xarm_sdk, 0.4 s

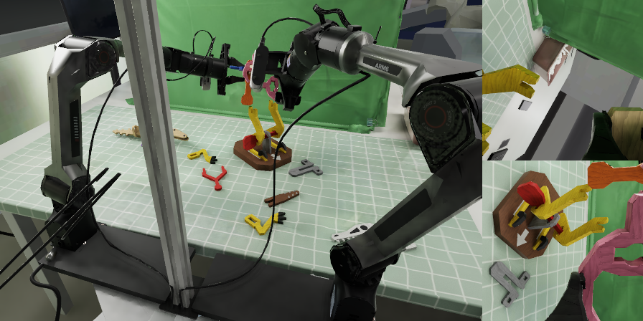R 304 -96 292, 72 34 -61, 63 6 78, 65. L 491 50 255, 58 -76 -28, 47 3 88, 24. Camera -390 -207 531, 81 25 -54, 29 -96 0
right.set_servo_cartesian([304.2, -95.8, 291.5, 128.0, -9.7, 107.8])
right.set_gripper_position(553)
left.set_servo_cartesian([490.8, 50.2, 254.6, 107.5, 22.0, 44.1])
left.set_gripper_position(203)

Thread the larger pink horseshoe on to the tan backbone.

right.set_servo_cartesian([304.0, -81.1, 344.7, 118.8, -10.0, 112.3])
right.set_gripper_position(200)
left.set_servo_cartesian([490.8, 50.2, 254.6, 107.5, 21.9, 44.1])
left.set_gripper_position(0)
